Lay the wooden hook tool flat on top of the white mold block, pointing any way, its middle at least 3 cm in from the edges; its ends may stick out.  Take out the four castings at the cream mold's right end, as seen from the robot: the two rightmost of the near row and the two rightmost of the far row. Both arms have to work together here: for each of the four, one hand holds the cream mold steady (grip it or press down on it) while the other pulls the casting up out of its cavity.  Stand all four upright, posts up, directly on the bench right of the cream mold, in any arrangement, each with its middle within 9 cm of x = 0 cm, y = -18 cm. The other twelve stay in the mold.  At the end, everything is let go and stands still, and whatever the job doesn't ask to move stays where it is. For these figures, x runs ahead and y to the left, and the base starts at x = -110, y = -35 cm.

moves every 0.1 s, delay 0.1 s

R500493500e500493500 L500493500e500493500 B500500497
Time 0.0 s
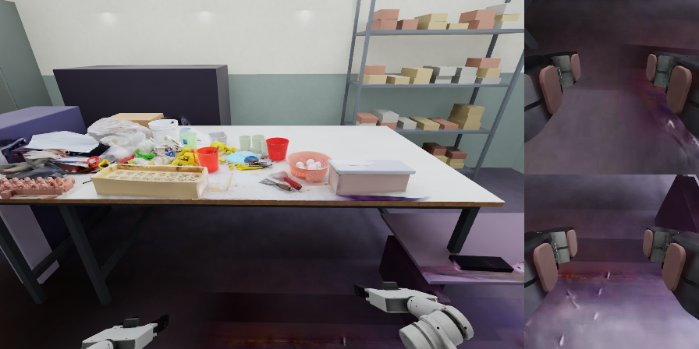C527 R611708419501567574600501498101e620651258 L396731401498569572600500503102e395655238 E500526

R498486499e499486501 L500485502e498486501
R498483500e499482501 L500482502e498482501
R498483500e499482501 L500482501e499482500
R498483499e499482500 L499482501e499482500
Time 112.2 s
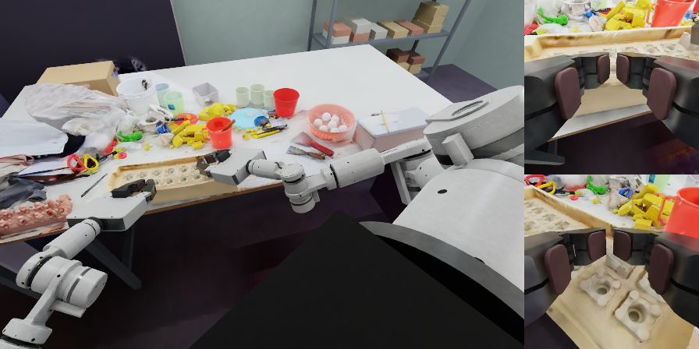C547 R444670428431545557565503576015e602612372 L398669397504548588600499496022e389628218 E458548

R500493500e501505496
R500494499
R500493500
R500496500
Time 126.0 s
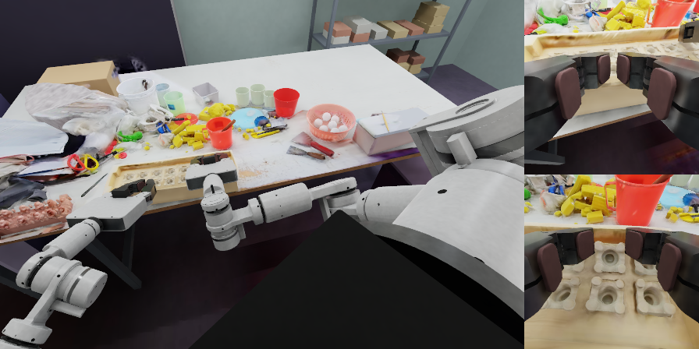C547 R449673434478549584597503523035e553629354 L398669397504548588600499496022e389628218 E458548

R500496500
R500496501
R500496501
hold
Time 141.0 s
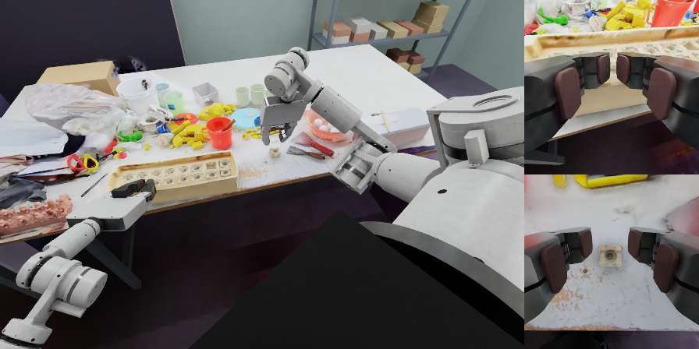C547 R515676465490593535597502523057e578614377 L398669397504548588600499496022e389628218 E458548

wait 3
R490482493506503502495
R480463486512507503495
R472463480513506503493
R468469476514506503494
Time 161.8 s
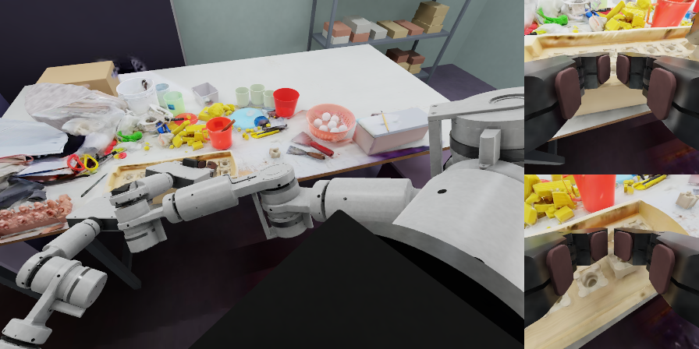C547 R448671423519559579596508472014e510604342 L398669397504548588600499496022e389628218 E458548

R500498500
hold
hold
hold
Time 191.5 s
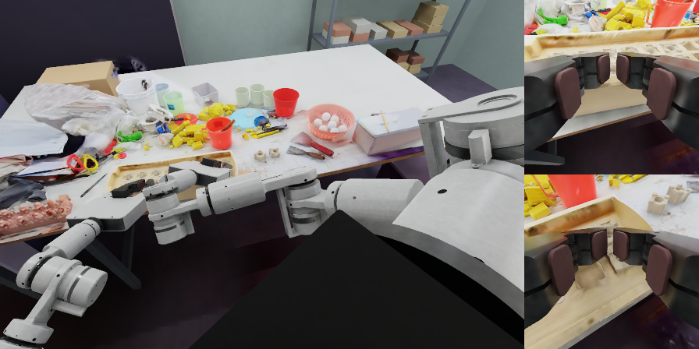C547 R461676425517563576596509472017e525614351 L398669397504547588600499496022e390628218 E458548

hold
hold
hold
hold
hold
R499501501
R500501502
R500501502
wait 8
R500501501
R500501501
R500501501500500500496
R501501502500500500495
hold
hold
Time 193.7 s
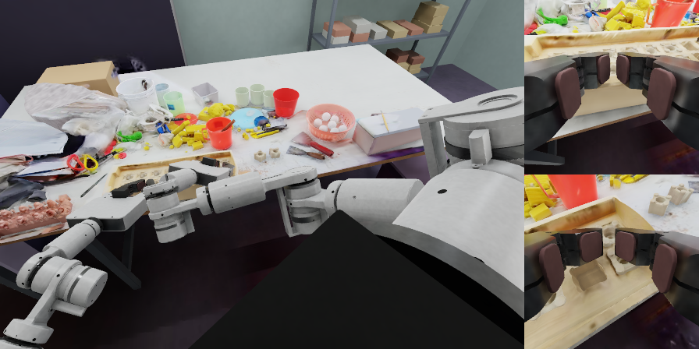C547 R462676426517563576596509472013e525614351 L398669397504547588600499496022e390628218 E458548

hold
hold
hold
hold
R499500500
R500499500
R500498500
R500498500
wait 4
R500499500
R500498500
hold
R500498500
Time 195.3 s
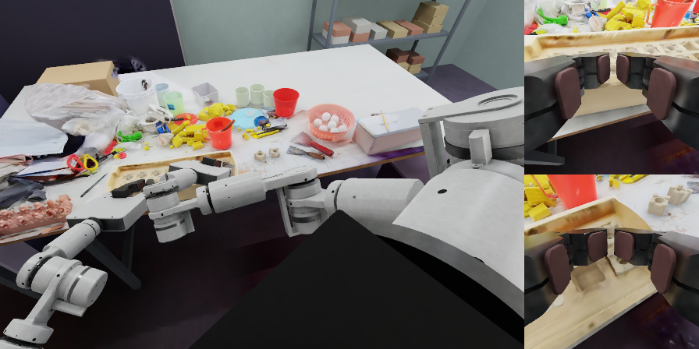C547 R462676426517563576596509472013e525614351 L398669397504547588600499496022e390628218 E458548

hold
R499499501
R499499500
hold
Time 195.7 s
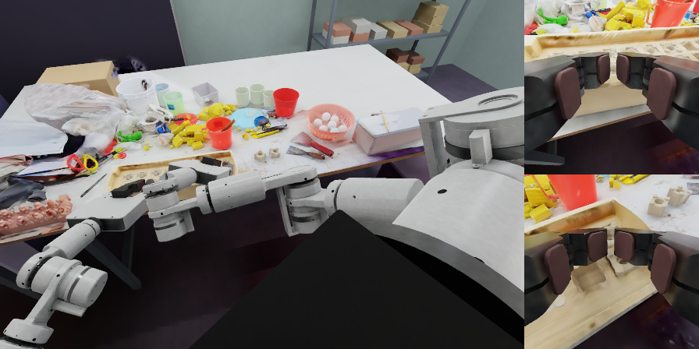C547 R462675426517563576596509472013e525614351 L398669397504547588600499496022e390628218 E458548

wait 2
R500498500
R500497500
R500497500
R500497500
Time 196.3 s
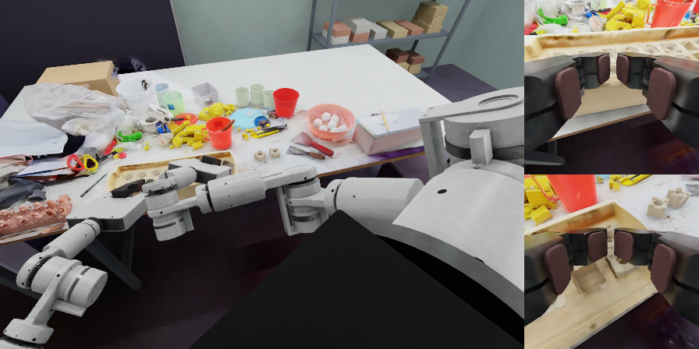C547 R462674426517563576595508472013e524614352 L398669397504547588600499496022e390628218 E458548

R500497500
R500497500
hold
hold
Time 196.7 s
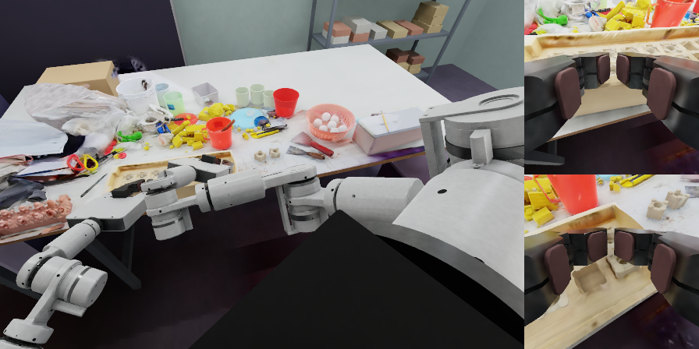C547 R462673426517563576596509472013e524613352 L398669397504547588600499496022e390628218 E458548

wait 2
R500498500
R500495500
R499495501
R500495500
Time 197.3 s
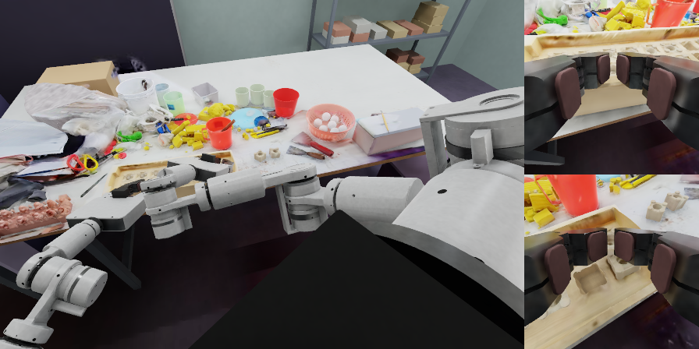C547 R462672426517563576596508472013e524613352 L398669397504547588600499496022e390628218 E458548

R500495500
R499496500
R500495500
R500495500
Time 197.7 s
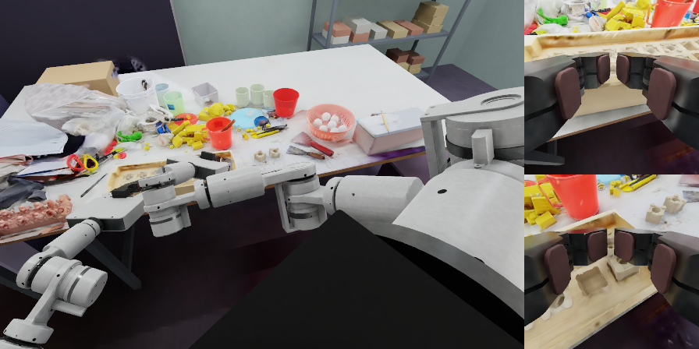C547 R462669426517563576596508472013e524612353 L398669397504547588600499496022e390628218 E458548

R499498500
hold
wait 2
R500497500
R500494500
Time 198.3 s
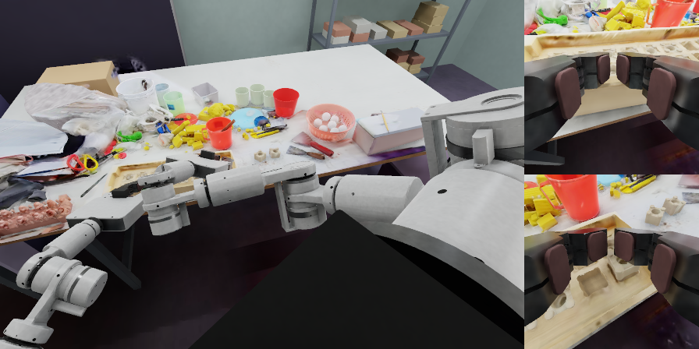C547 R462668426517563576596508472013e524611353 L398669397504547588600499496022e390628218 E458548

R500490500
R500488500
R500487500
R500486501
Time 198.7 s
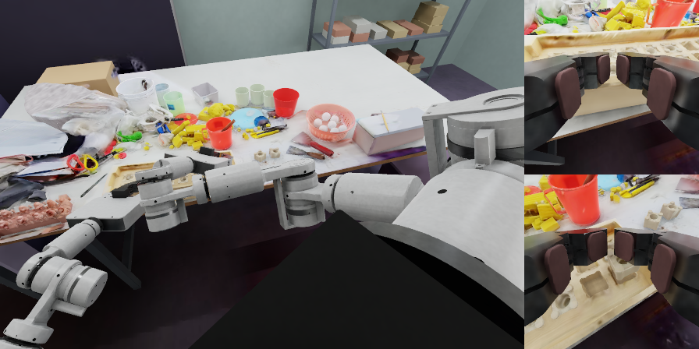C547 R462663426517563576596508472013e523610354 L398669397504547588600499496022e390628218 E458548

R500488501
R504489502
R507489503500498500500
R508490504e510507504
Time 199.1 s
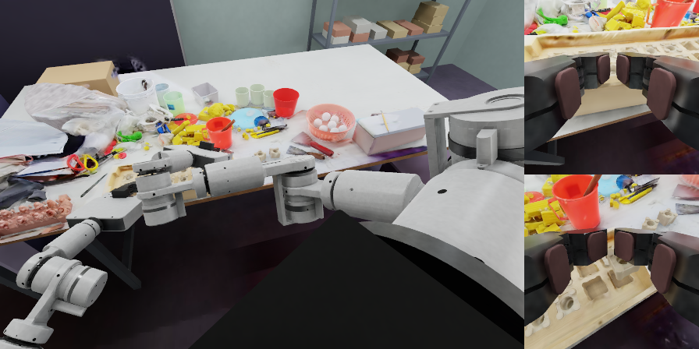C547 R463658427517563576596508472013e523609356 L398669397504547588600499496022e390628218 E458548

R505495503e506507500
R507500501500498500500
R511499504500496500500
R514500506500496500500
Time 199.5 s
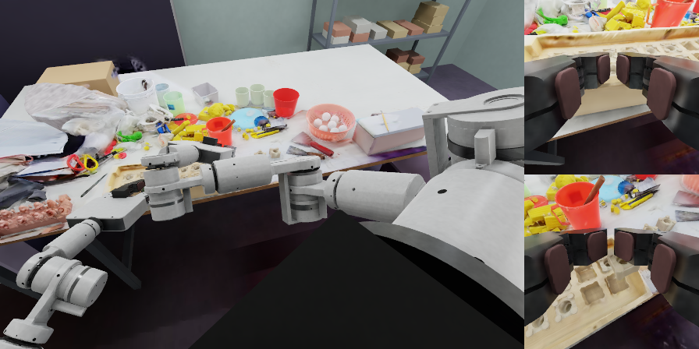C547 R465655428514563577597509476013e527611358 L398669397504547588600499496022e390628218 E458548

R514499506500496500500
R509500503
R508500503500498500500
R511501505500497500500e518511503
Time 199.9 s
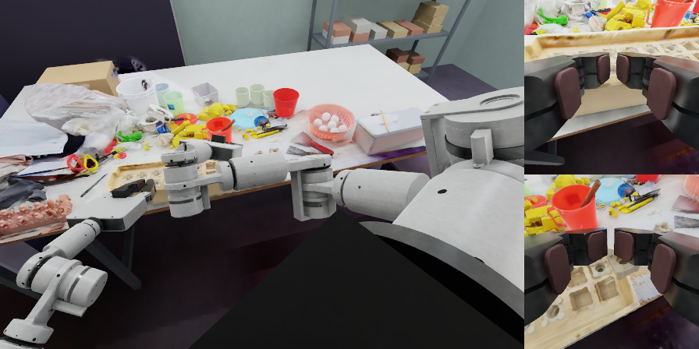C547 R470655430509563577598509481013e536614362 L398669397504547588600499496022e390628218 E458548

R514501506500497500500e521511504
R514502504500496500500
R509501504
R509501504500498500500
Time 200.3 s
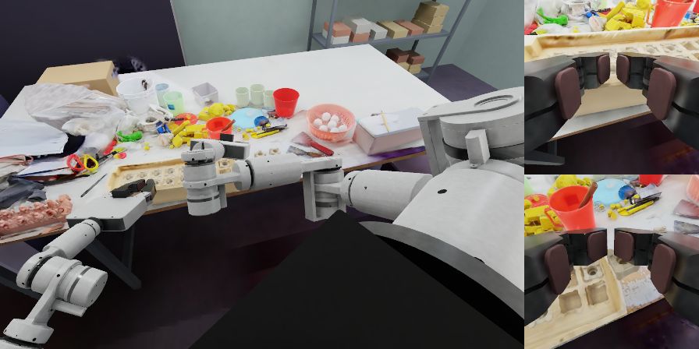C547 R475655432506562578599508486013e543617364 L398669397504547588600499496022e390628218 E458548

R512501504500497500500
R515501506500497500500
R514501506500497500500
R508501504
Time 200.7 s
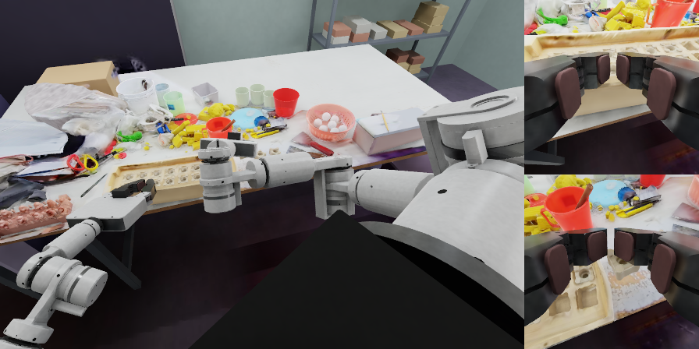C547 R480655434502562578599509490013e551618366 L398669397504547588600499496022e390628218 E458548

R509501503500498500500
R512500504500496500500
R514500506500496500500e523509498
R514501506500497500500e522511496
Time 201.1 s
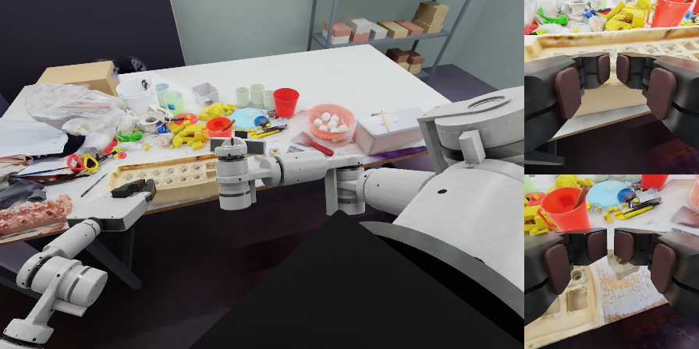C547 R484654436499562578600509495013e558620368 L398669397504547588600499496022e390628218 E458548

R509503502
R509502503499498500500
R511500505500496500500
R514500506500497500500e523508496
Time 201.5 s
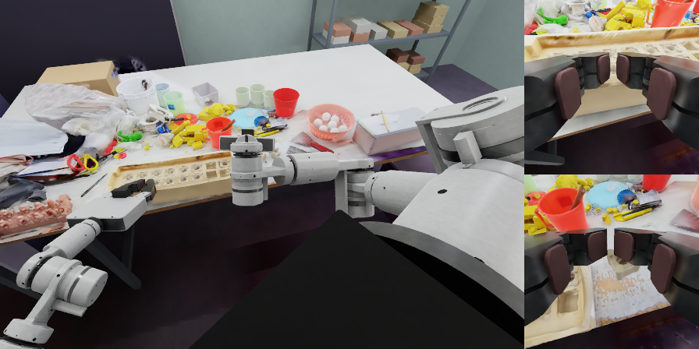C547 R488655437495562578600509499013e566622367 L398669397504547588600499496022e390628218 E458548

R514501505500497500500e522510493
R509502502
R509502502500498500500
R512501505500496500500
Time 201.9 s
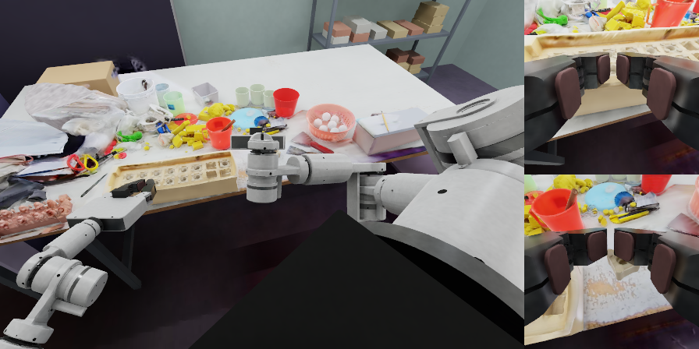C547 R493654439491562578599509504013e576625365 L398669397504547588600499496022e390628218 E458548

R515501506500496500500e524507493
R515501506500497500500e521509489
R510502503
R509501503500498500500
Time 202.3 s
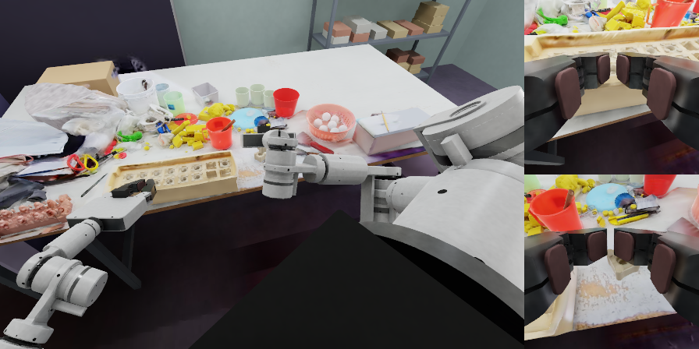C547 R498655441488562577599509508013e583627362 L398669397504547588600499496022e390628218 E458548

R511501504500496500500
R515502505499497500500
R514504503499498500500
R508504501
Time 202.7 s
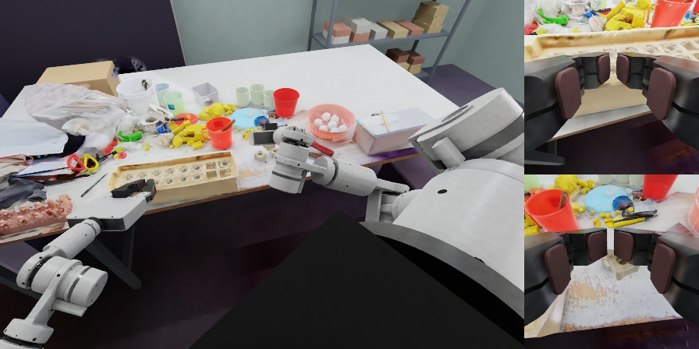C547 R504654444484562577599507514013e585636348 L398669397504547588600499496022e390628218 E458548

R508507500499498501500e486524454
R511506503499495501500e470532428
R512512500498497502500
R511512500498497502500e435510427
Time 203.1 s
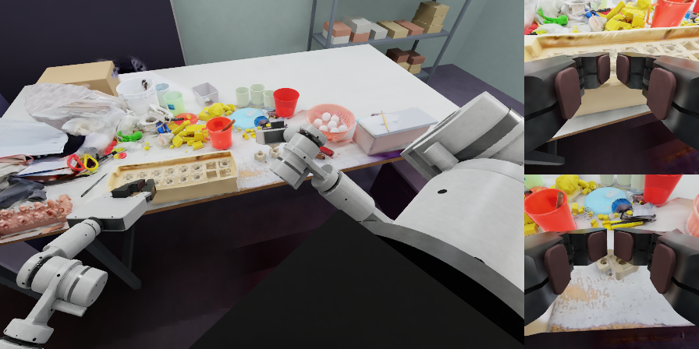C547 R509655446480561576598507520013e574645326 L398669397504547588600499496022e390628218 E458548

R506507500498498501500e443501450
R501512496497500503500e484499481
R504511501
R508513502
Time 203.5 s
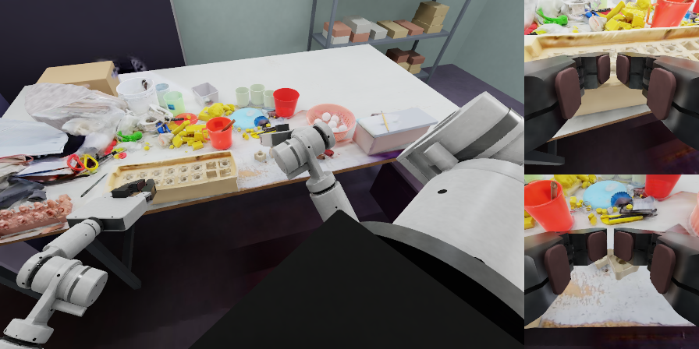C547 R511658446478562575597508522013e560647310 L398669397504547588600499496022e390628218 E458548

R506510501e524504504
R504510501e531504507
R504513501
R504515501
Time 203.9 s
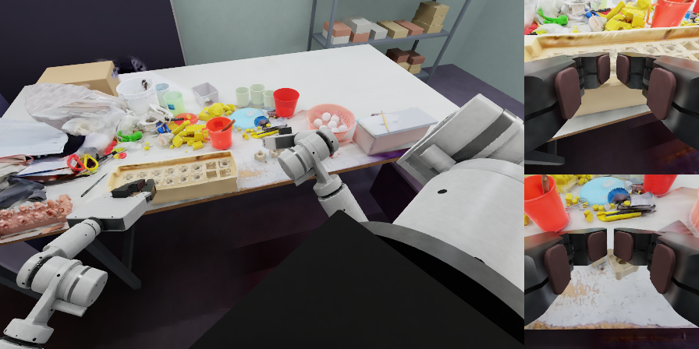C547 R513663447478562575597508522013e570648311 L398669397504547588600499496022e390628218 E458548

R502511500e527501506
R501511499e532501509
R502512501
R502513500
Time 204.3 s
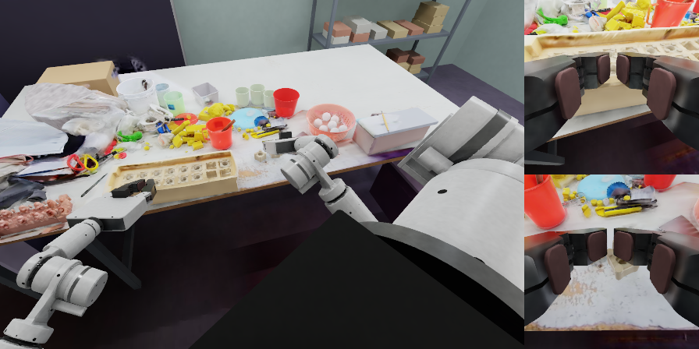C547 R513667447478562575597508522013e577648312 L398669397504547588600499496022e390628218 E458548

R501511500e514500498
R501510500e514500500
R501509500
R500509499
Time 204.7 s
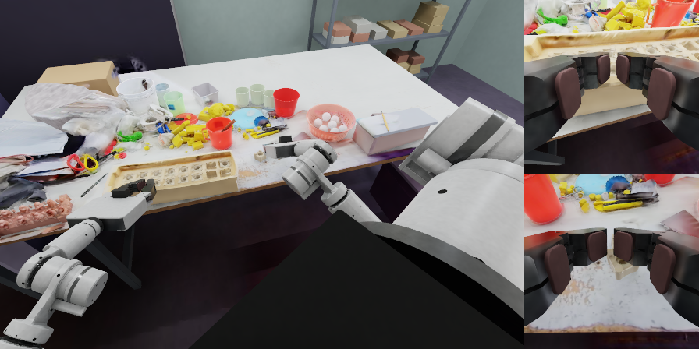C547 R514671447478562575597508523013e582648311 L398669397504547588600499496022e390628218 E458548

R500509499
R501508500
R500507500
R500504500
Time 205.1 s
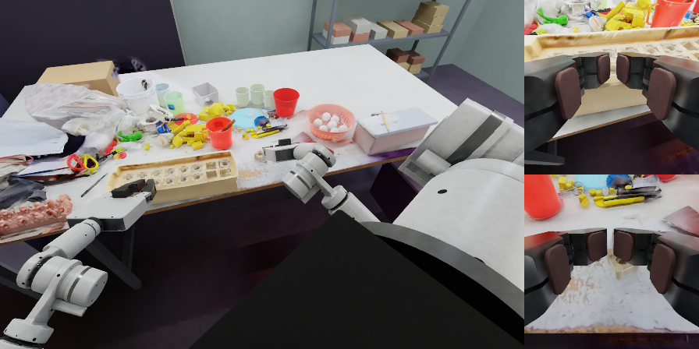C547 R513675447477562575597508523013e583648309 L398669397504547588600499496022e390628218 E458548

R500504499
R500505500
R501506500
R501505500
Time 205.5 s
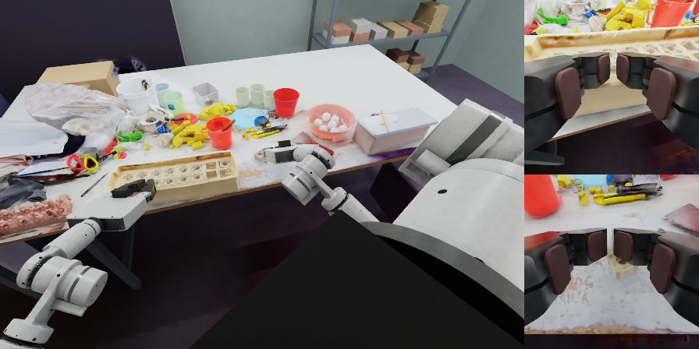C547 R513676447477562575597508523013e583648309 L398669397504547588600499496022e390628218 E458548

R500504499
R500504499
R500503500
R500503500
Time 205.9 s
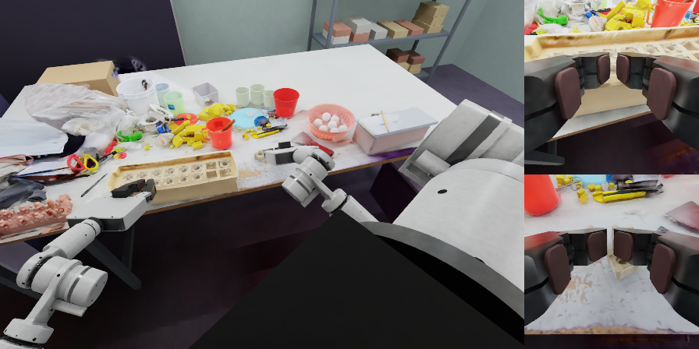C547 R513678447477562575597508523013e584648308 L398669397504547588600499496022e390628218 E458548

R500503500
R500503500
R500503500
R500503500
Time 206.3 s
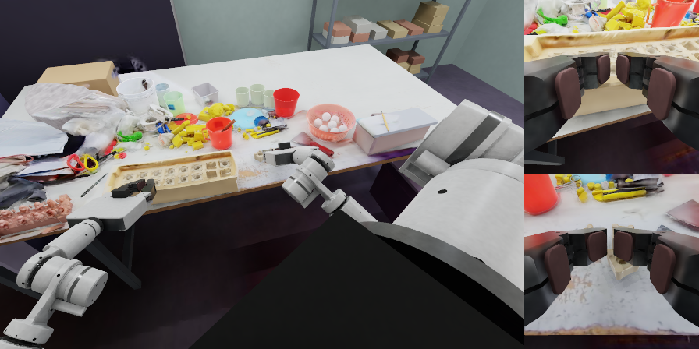C547 R513679447477562575597508523013e584648307 L398669397504547588600499496022e390628218 E458548

R500504500
R500504500
R500503499
R500503500
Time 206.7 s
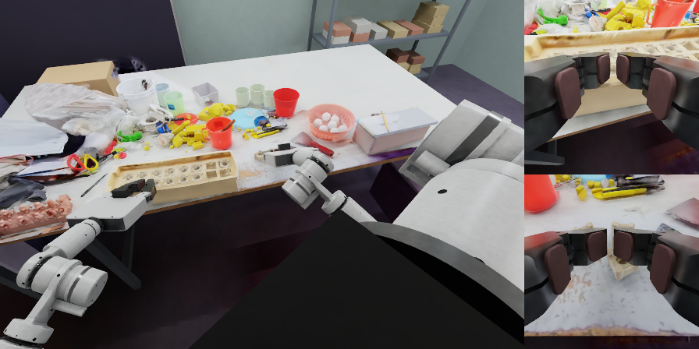C547 R513680447477562575597508523013e585648307 L398669397504547588600499496022e390628218 E458548

R500503500
hold
hold
hold
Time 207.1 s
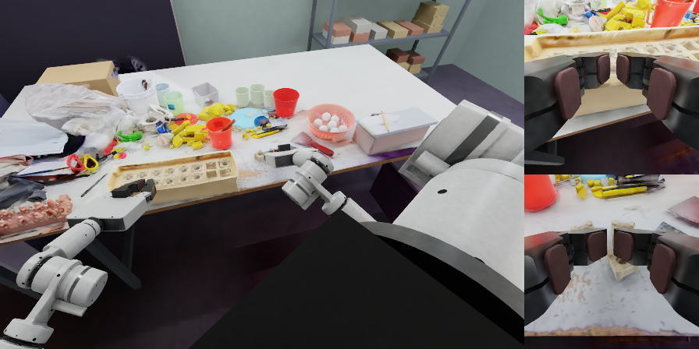C547 R513681447477562575597508523013e585648307 L398669397504547588600499496022e390628218 E458548

hold
R500502500
R500504500
R500505500
R501505500
R501504500
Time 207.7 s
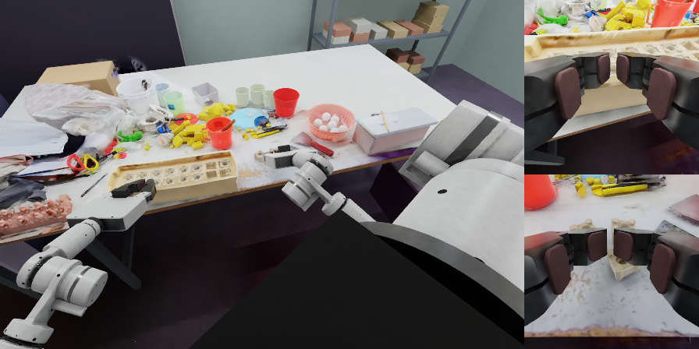C547 R513682447477562575597508523013e585648306 L398669397504547588600499496022e390628218 E458548

R500503500
hold
hold
R500501500500500500507
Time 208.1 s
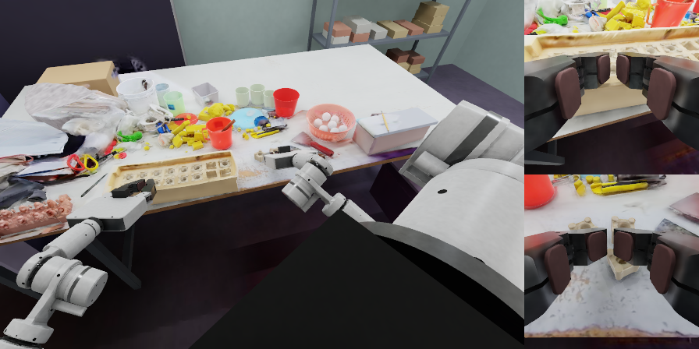C547 R513683447477562575597508523013e585648306 L398669397504547588600499496022e390628218 E458548

R500501500500500500507
hold
hold
hold
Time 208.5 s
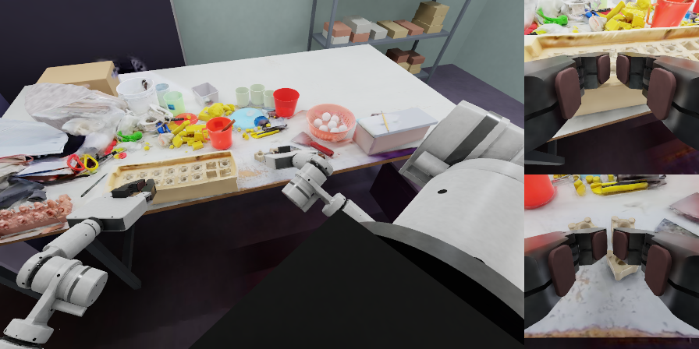C547 R513683447477562575597508523018e585648306 L398669397504547588600499496022e390628218 E458548

R500500499500500500505
R500500499500500500505
R500499499500500500505
R501499499500500500505
R500498499
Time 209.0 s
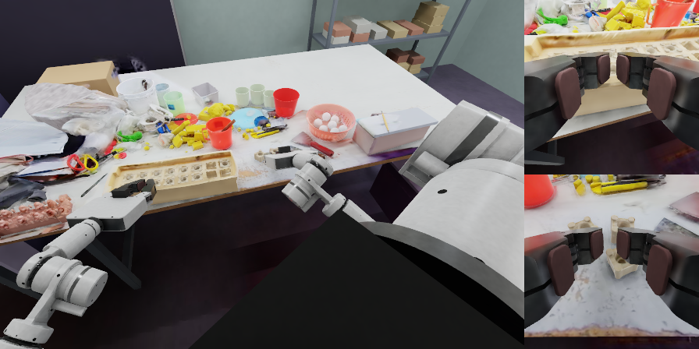C547 R514683447478562575597508523027e585648306 L398669397504547588600499496022e390628218 E458548

R500497499
R500493499
R500490499
R500487499
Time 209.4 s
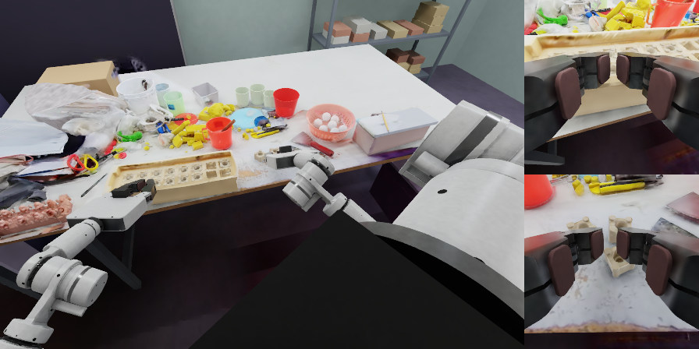C547 R515682446478563575597508522027e585648306 L398669397504547588600499496022e390628218 E458548

R500485499
R499485500
R499486500
R500492500
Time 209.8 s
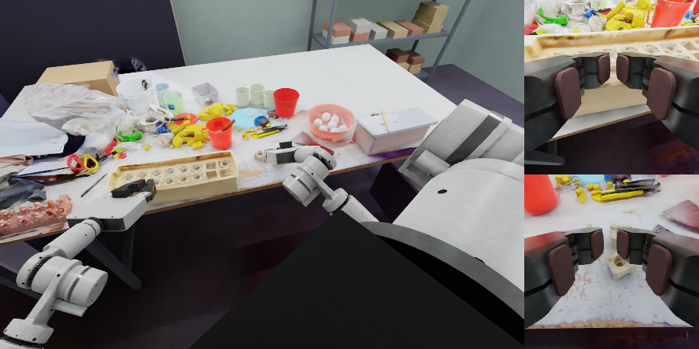C547 R515676446478563574597508522027e584648308 L398669397504547588600499496022e390628218 E458548

hold
hold
hold
R496479499505506500500
R492458498509513500500
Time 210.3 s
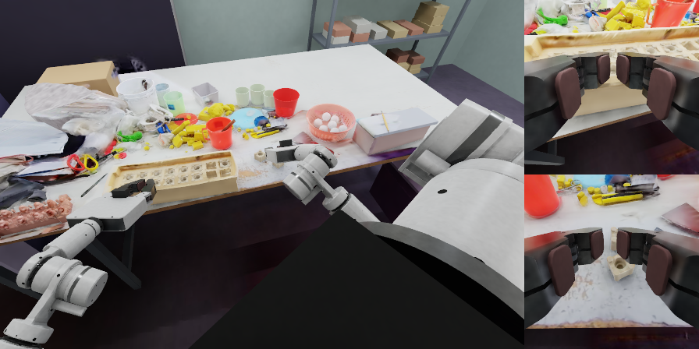C547 R516671446482560578598506518027e579648307 L398669397504547588600499496022e390628218 E458548

R474463492509513501500
R464472491509512501500
R452487488506510500500e464495512
R445498486505508500500e467493523
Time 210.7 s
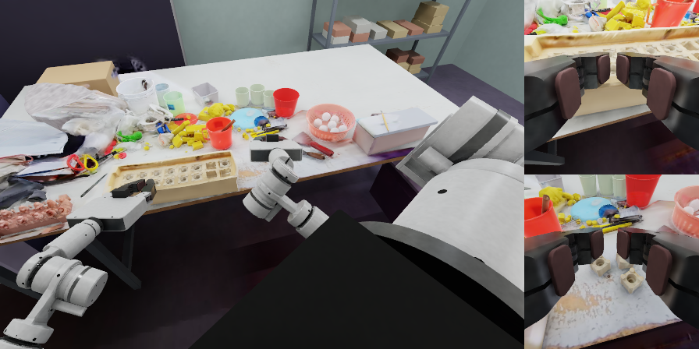C547 R501659442497551586600507499027e561646305 L398669397504547588600499496022e390628218 E458548

R444499489506506499500
R444501488505506499500
R444501487505507500500e451481519
R444501487505507500500e449475524
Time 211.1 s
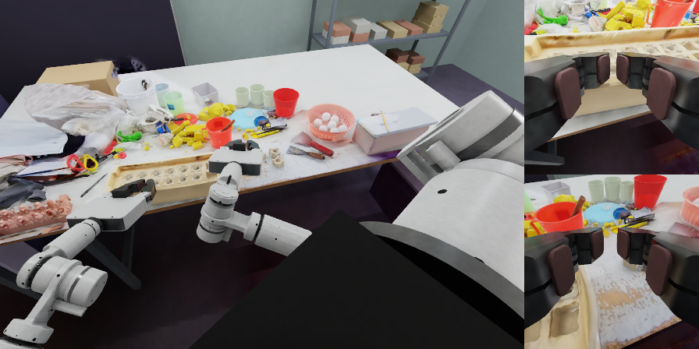C547 R481660438506544589599507490027e545641311 L398669397504547588600499496022e390628218 E458548

R447502491506507499500
R450507492506507500500
R470516497503503499500
R489518504
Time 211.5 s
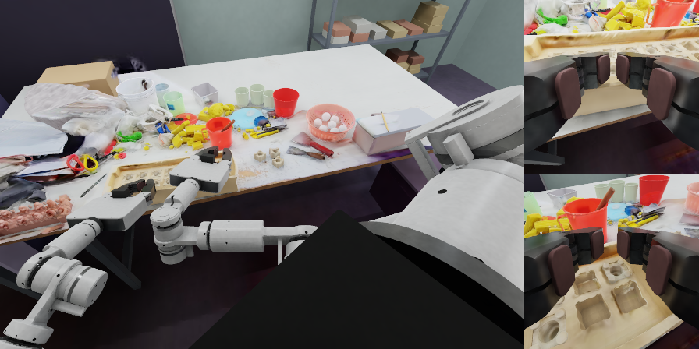C547 R460664434515538591598509480027e525630318 L398669397504547588600499496022e390628218 E458548

R499521503e500498510
R500515504e501499511
R500508505
R500506502
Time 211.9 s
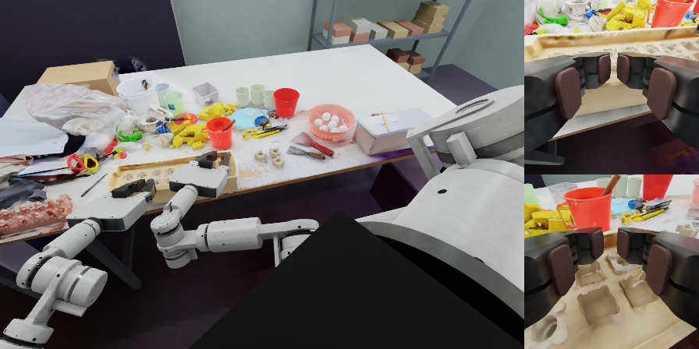C547 R459672435516537591598508480027e523628322 L398669397504547588600499496022e390628218 E458548

R501504500
R500501500e501500505
Re501499505
R499498501
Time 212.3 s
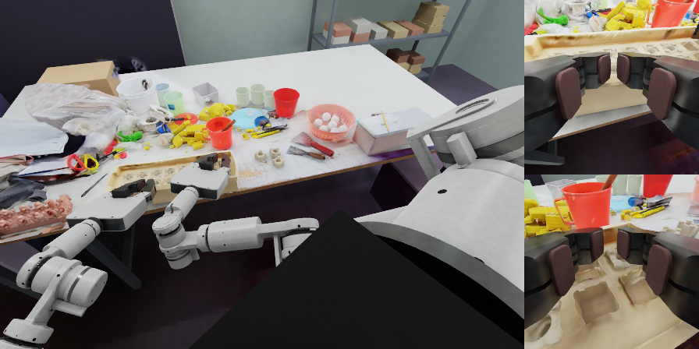C547 R459674435516538591598507480027e523627322 L398669397504547588600499496022e390628218 E458548

hold
hold
hold
hold
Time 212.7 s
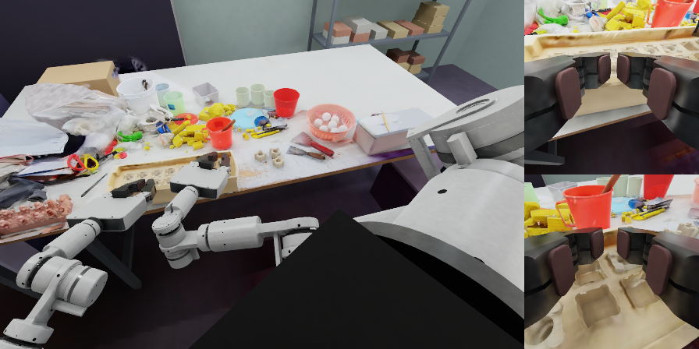C547 R459673436516537592598508480027e523627323 L398669397504547588600499496022e390628218 E458548

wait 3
R501502501
R501503501
R501502501
R501502502
R501502501e502499511
R501503501e502498512
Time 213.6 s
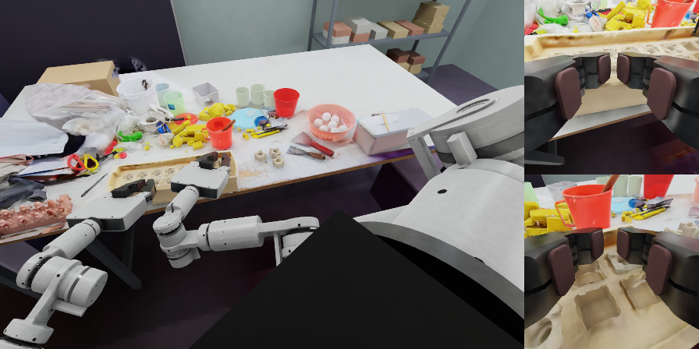C547 R459674436516537591598508480027e523627323 L398669397504547588600499496022e390628218 E458548

R500498503
R500501501
R500503501
R500502501
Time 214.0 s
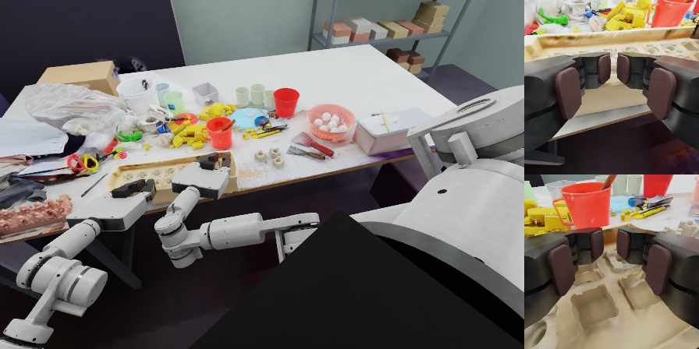C547 R459675436516537592598508480027e524627326 L398669397504547588600499496022e390628218 E458548

R500501500e501498509
R500502500e501497511
R499499502
hold
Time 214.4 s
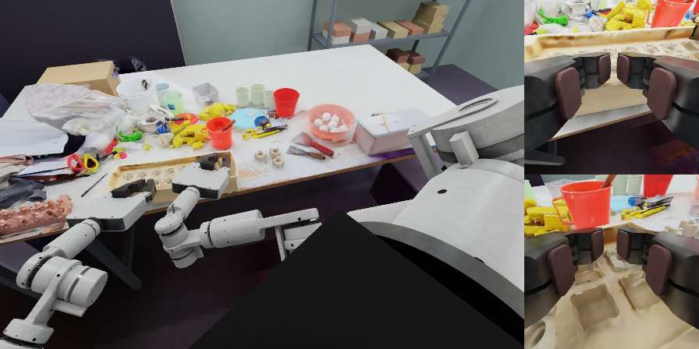C547 R459675437516537592598508480027e524626329 L398669397504547588600499496022e390628218 E458548

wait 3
R500501500
R500502500
R500502500
Re501498506
Re500498507
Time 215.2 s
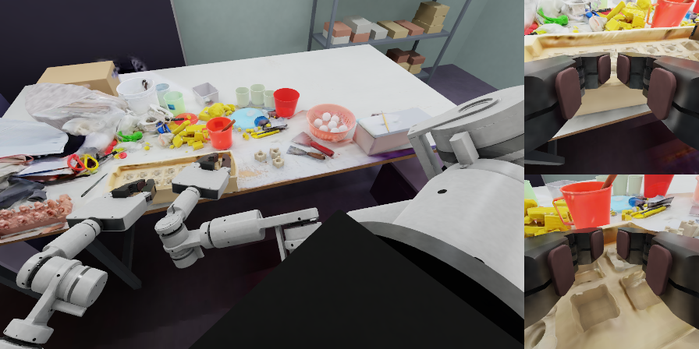C547 R459675437516537592598508480027e524626329 L398669397504547588600499496022e390628218 E458548

hold
hold
hold
hold
